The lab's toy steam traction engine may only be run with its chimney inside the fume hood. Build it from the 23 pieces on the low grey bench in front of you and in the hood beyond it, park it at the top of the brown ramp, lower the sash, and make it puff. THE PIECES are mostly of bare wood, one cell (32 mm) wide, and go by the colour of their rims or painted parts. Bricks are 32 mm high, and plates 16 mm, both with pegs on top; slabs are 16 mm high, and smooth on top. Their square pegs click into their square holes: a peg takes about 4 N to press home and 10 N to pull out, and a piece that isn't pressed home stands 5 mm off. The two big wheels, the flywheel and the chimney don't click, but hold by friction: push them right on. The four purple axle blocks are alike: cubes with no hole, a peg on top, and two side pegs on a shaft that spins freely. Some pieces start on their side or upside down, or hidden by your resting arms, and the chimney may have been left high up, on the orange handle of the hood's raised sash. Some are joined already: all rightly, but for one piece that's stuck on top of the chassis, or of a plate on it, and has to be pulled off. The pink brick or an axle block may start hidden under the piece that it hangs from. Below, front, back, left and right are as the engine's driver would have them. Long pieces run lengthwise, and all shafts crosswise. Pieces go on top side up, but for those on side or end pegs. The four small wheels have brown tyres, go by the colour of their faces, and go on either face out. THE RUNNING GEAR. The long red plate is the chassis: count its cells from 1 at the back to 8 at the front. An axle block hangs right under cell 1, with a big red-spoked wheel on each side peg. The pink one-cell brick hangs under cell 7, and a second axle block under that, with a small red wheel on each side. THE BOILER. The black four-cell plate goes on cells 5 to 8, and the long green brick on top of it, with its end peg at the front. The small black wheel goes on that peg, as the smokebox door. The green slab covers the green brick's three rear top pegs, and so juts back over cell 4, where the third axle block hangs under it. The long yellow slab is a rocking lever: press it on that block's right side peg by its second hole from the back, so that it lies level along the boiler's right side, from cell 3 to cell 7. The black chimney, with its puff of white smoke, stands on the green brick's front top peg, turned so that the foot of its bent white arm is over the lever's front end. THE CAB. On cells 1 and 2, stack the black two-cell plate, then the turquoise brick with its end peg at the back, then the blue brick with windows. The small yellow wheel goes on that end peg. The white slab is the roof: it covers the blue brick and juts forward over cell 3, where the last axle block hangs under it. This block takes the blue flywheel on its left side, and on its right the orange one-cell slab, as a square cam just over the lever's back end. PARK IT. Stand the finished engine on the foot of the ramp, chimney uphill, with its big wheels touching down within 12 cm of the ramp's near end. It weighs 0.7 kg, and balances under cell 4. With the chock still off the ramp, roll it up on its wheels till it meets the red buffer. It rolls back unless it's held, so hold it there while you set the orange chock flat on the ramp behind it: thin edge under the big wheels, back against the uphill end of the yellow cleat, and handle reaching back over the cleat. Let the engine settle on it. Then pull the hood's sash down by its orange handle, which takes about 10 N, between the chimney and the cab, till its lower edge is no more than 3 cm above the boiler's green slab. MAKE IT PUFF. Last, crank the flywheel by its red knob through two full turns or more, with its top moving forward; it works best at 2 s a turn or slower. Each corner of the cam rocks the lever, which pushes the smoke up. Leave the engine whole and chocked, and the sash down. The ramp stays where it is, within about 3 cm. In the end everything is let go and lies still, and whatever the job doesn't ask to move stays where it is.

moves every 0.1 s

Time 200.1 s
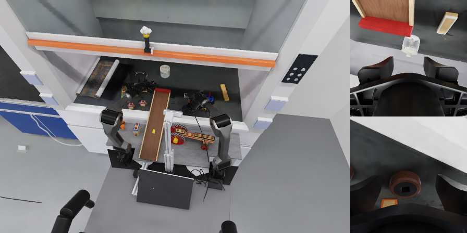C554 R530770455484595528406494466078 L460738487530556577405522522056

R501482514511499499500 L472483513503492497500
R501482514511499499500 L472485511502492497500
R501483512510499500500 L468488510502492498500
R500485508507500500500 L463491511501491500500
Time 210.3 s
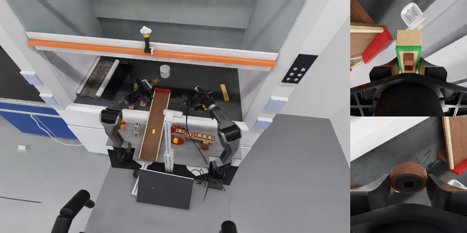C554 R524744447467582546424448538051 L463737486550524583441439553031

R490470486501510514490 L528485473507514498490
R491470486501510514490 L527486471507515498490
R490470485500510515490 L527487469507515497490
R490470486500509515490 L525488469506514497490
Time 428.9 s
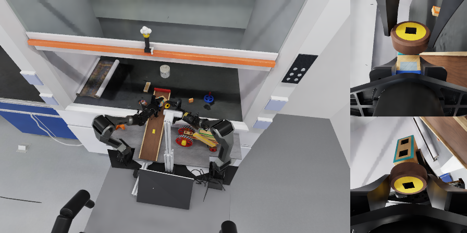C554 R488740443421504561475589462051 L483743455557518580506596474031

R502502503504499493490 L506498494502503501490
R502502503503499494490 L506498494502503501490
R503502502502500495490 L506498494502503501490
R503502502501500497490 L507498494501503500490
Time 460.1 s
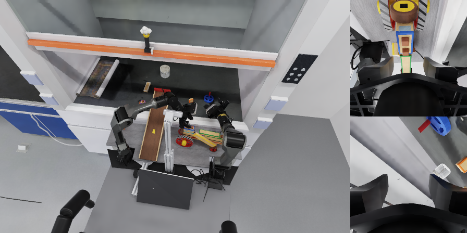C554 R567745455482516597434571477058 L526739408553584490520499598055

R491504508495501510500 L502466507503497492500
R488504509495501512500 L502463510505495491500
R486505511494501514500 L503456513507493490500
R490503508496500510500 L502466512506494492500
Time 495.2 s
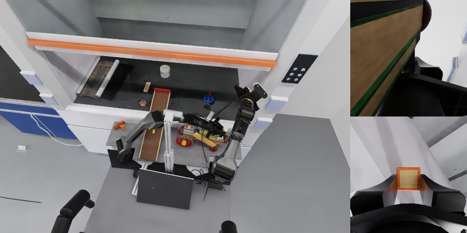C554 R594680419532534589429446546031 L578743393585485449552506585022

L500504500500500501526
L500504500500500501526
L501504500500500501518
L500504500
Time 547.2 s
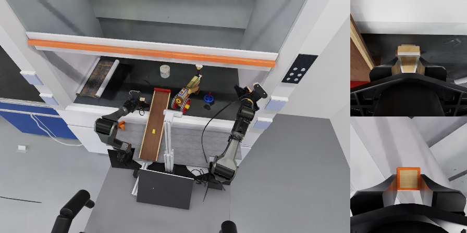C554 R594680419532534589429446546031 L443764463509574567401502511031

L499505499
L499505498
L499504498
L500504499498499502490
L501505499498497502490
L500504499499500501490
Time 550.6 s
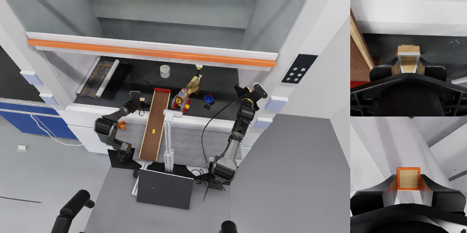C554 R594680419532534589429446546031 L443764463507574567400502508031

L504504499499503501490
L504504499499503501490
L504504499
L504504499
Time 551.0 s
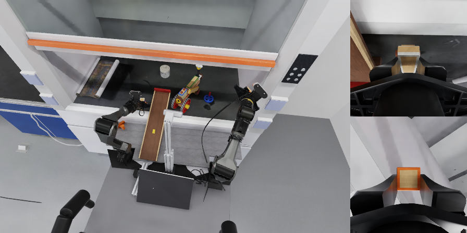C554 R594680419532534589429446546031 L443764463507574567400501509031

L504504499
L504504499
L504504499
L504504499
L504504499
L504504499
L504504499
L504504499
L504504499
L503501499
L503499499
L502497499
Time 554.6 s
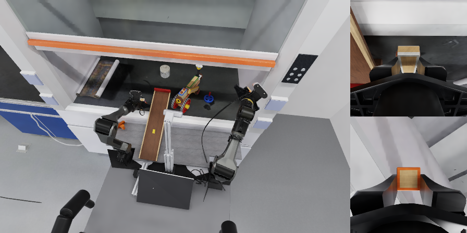C554 R594680419532534589429446546031 L443764462507576565401500510031

L501498502
L501498502
L501498502
L501498502
L501498502
L501498502
L501498502
L501498501
L501498501
L501498501
L501498501
L501498501
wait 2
L501499502
L501500504
L501500504
L500502504
L499503502
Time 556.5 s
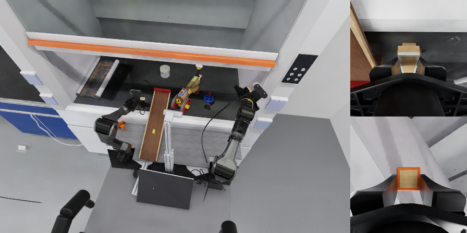C554 R594680419532534589429446546031 L443763463507575566401500511031

L499503502
L499503501
L499503501
L499503500
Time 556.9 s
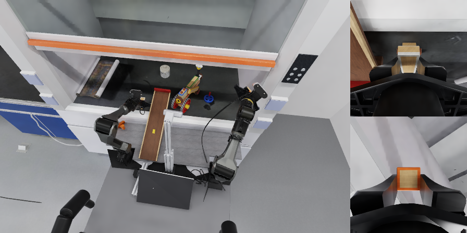C554 R594680419532534589429446546031 L443763464507575566401500511031

L499503500
L500503500
hold
hold
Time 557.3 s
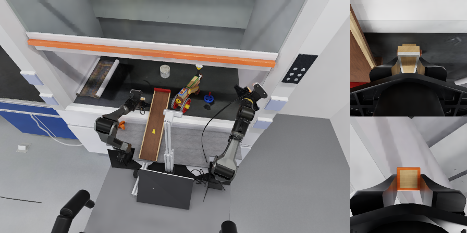C554 R594680419532534589429446546031 L443764464507576565401500511031

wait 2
L499501500
L498502500
L498503500
L499504499
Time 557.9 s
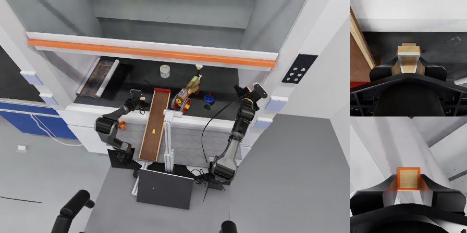C554 R594680419532534589429446546031 L443763464507575566401501511031

L499505498
L499505498
L498506498
L498506497
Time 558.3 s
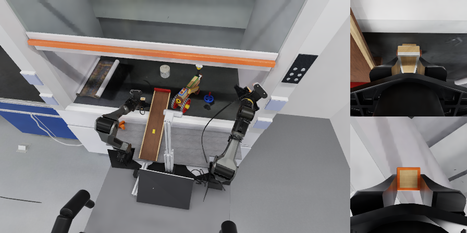C554 R594680419532534589429446546031 L443764464508575566401501511031

L498506497
L497507496
L497508495
L497509495
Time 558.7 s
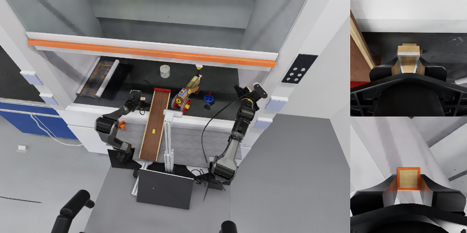C554 R594680419532534589429446546031 L443764465508574567401501511031

L497509495
L497509494497500501490
L496509494497500501490
L496509494497500502490
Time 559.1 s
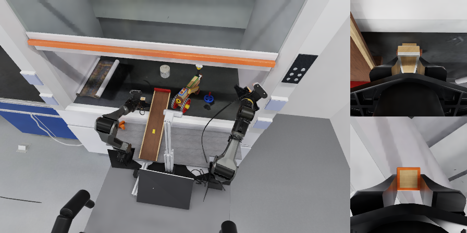C554 R594680419532534589429446546031 L443764465509574567401501512031

L497509494497499502490
L497508494497499501490
L496508494497499501490
L497508495497500501490
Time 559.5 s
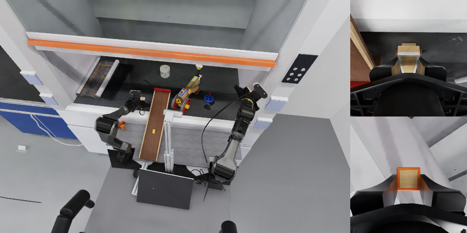C554 R594680419532534589429446546031 L443764465508573567401501511031

L498507495497500501490
L498507495497499501490
L498507495497499501490
L497506495497499501490
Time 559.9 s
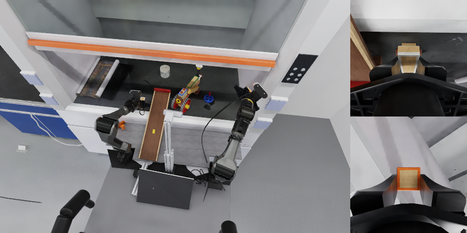C554 R594680419532534589429446546031 L443764465509573567401502511031

L497506496497500501490
L497506496497500502490
L498505496
L498505497
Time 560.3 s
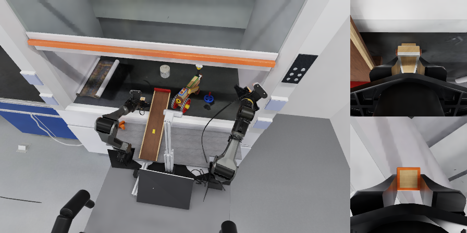C554 R594680419532534589429446546031 L443764465509573567401501512031

L498505497
L498505497
L498505497
L498505497
L498505497
L498505497
L498505497
L498505497
L498505497
L498505496
L498505495
L498505494
L498505493
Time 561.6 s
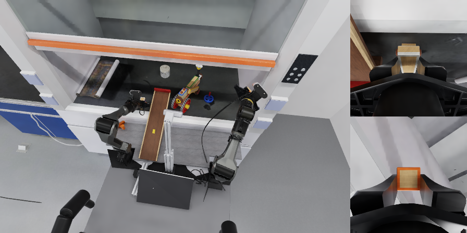C554 R594680419532534589429446546031 L443764464509573567401502511031

L498505493
L499505494
L498505494
L498504494
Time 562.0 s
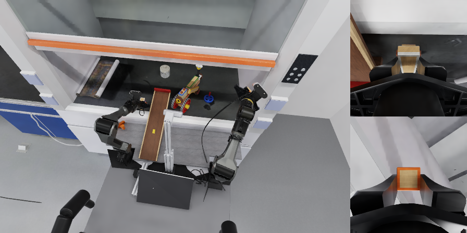C554 R594680419532534589429446546031 L442765463508575566401501511031

L498504494
L501498499
L501497500
L502496500
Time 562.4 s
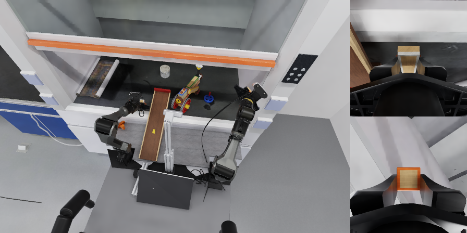C554 R594680419532534589429446546031 L442767461507576565401500511031

L502496500
L502496501
L502496501
L502496501
L502496501
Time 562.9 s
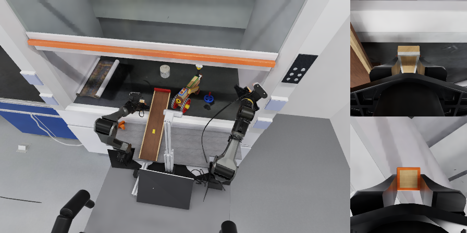C554 R594680419532534589429446546031 L442767461507576564401500510031

L501496501
L501496502
L501496502
L501497502
L501497502
L501497502
L501497502
L501497502
L501497502
L501497502
L501497502
L501498502
L501498501
L501498501
L501498501
L501498501
L501498501
L501498501
L501498501
L499504498499500500490
L497509495497499501490
L495514492495499502490
L493519489493498503490
L492524486491498503490
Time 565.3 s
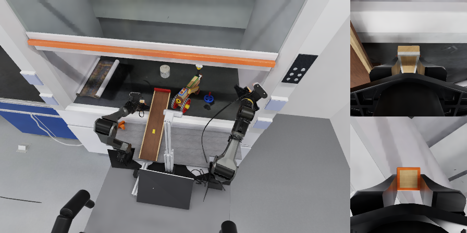C554 R594680419532534589429446546031 L442767461507576564401500510031

L490528483489497504490
L490528483490498504490
L490527484490498504490
L493520489493498503490
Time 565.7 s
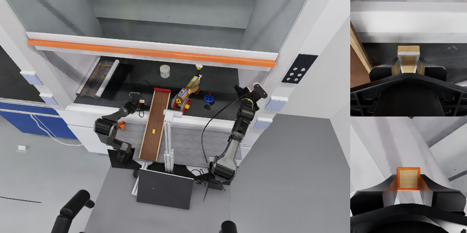C554 R594680419532534589429446546031 L442767461507576564401500510031

L496513493496499501490
L498507497498500500490
L500501501500500500490
L500500501501500500490
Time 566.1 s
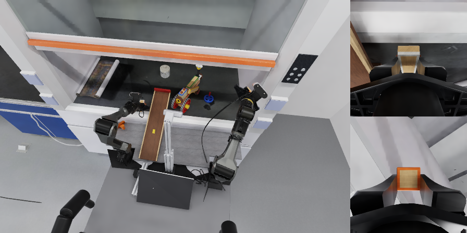C554 R594680419532534589429446546031 L442767461507576564401500510031

L500500502
hold
hold
hold
hold
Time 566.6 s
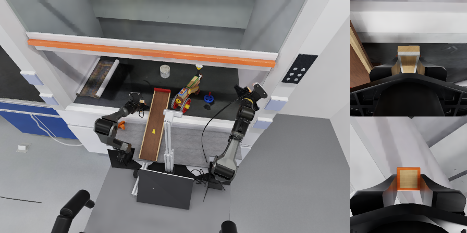C554 R594680419532534589429446546031 L442767461507576565400500510031

L500496501
L500492500
L500487500
L500481501
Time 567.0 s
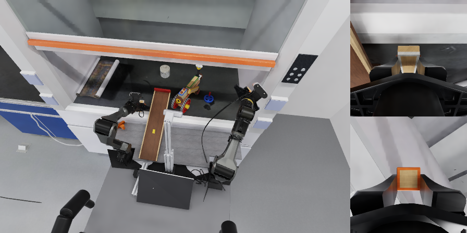C554 R594680419532534589429446546031 L441766460506577563401499510031

L501475502
L501472503
L501478503
L501485503
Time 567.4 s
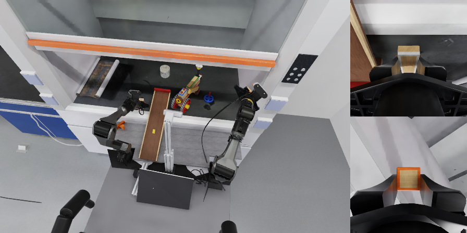C554 R594680419532534589429446546031 L441761460506578563401499510031

L501490504
L501491504503499499490
L501490505503499499490
L501492504
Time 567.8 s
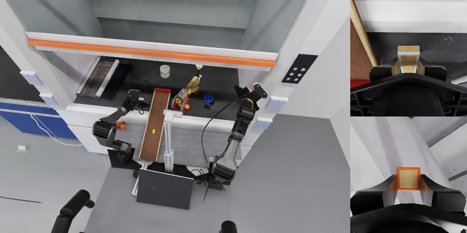C554 R594680419532534589429446546031 L441760460506577564400500509031

L501494502
L501497501
hold
hold
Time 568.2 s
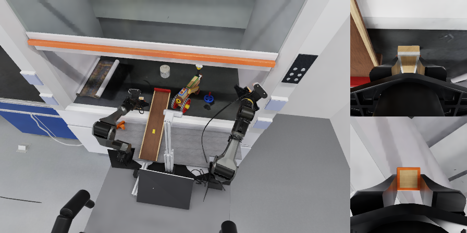C554 R594680419532534589429446546031 L442759461506576565400500509031

hold
hold
R492508507496495502490 L503486501501501497490
R484516514493490504490 L506471502502501494490
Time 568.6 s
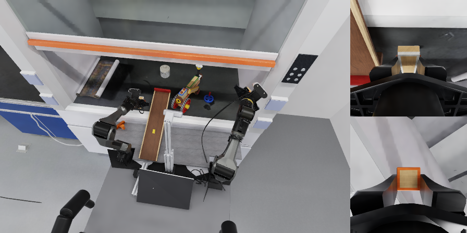C554 R594681420530535589429447546031 L442756461507575565401501510031

R482518515493489505490 L507469502503501493490
R476520516492486506490 L513470495500504490490
R472521517492484507490 L519472488497507488490
R475518514492486506490 L518478487497508490490
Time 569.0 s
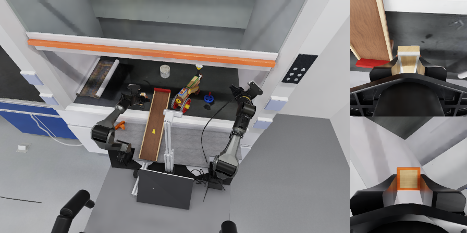C554 R587687425515544588426446540031 L447746459518574565402510515031

R471518513492485506490 L523479484496510489490
R466519513492482507490 L528480481496513487490
R460520514491480509490 L533478479497515485490
R456521513491479510490 L535476479498517484490
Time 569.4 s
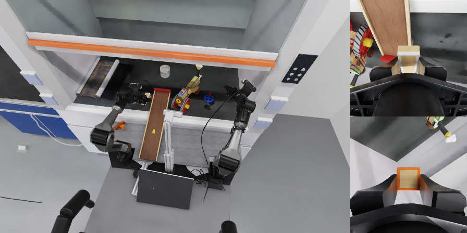C554 R578695430497554584424444533031 L455739453535574558407523528031

R466514508494484508490 L525483486499512488490
R466513505494486509490 L524484486499511489490
R461517505493486510490 L525485484499511488490
R462517504493487510490 L524486484499511488490
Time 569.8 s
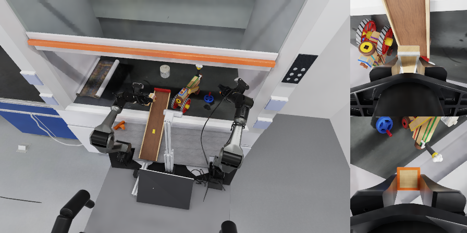C554 R569700434481558579424441526031 L462735448549570552414530541031

R460521502491487512490 L524487482499511487490
R458523500489488513490 L524489481498511486490
R459523499489489513490 L524492480497511487490
R456523496488489513490 L522496480496510487490
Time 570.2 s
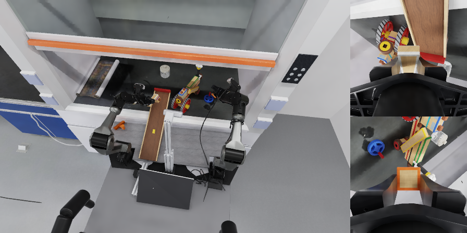C554 R559707436468563571427436524031 L467731443561564547422537551031

R454524494488489513490 L520497481495510488490
R455522492488489512490 L519498482495509488490
R455521490487489512490 L516498487496506490490
R453520489487489512490 L512498491496504491490
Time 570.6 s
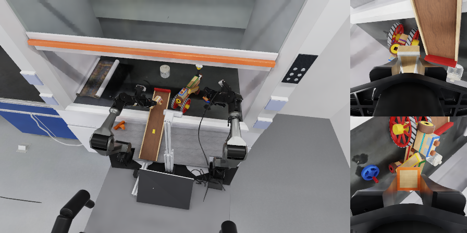C554 R547715436456567560430433524031 L470731439567561542428541556031

R453519488487489513490 L510498494496502492490
R451516487488488513490 L509498495495502493490
R449511487490487514490 L509499495495501493490
R449508487491487514490 L509499495495501493490
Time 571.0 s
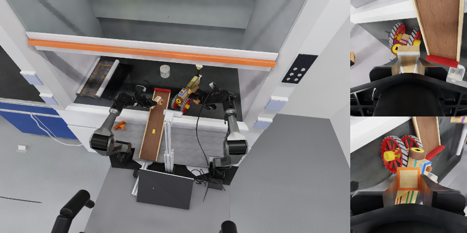C554 R534721436444568547434429525031 L471731439568560541429542556031

R448504487492487515490 L508499496496501494490
R447501487493486515490 L506498497497501495490
R448498487495486516490 L503499499498501497490
R448495486495486516490
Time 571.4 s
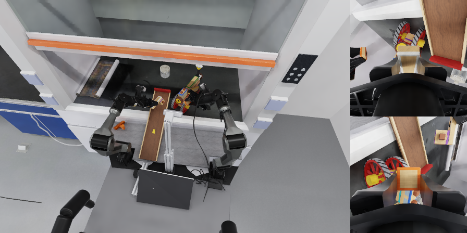C554 R519724436432563536440423522031 L472730438571558539432547556031

R447493484495486517490
R450492483495487516490
R454491484495488516490
R459490484495490514490
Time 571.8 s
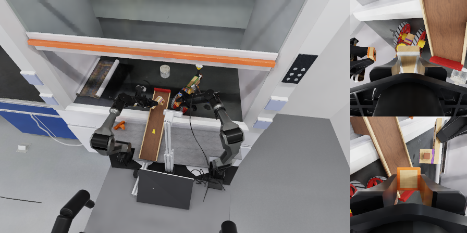C554 R505727436422556527447417520031 L472731438572558538432547556031

R464489484496491513490
R470488485497492511490
R475487485498492510490
R479486486498493509490
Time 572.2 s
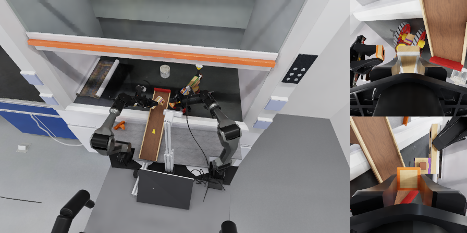C554 R497729437419553524451415521031 L472731438572558538432547556031

R482484485498493508490
R486481484499493508490
R487481484499494508490
R487481485499494507490
